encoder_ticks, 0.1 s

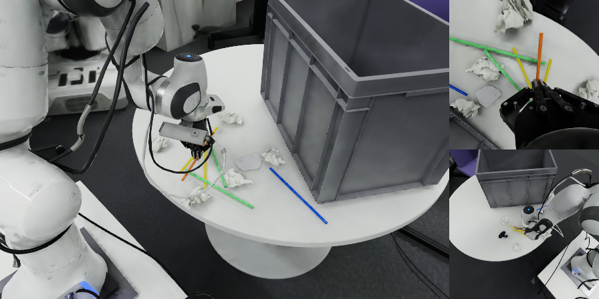R joints 14 22 0 -138 -2 161 -8, 469 118 45, 0 0 -100, -41 91 0, 6. Camera 1 -480 773, 52 52 -68, 70 -71 -1
2206,2300,2046,473,2020,3875,1956,6

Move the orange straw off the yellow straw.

2204,2233,2050,456,2024,3823,1952,6
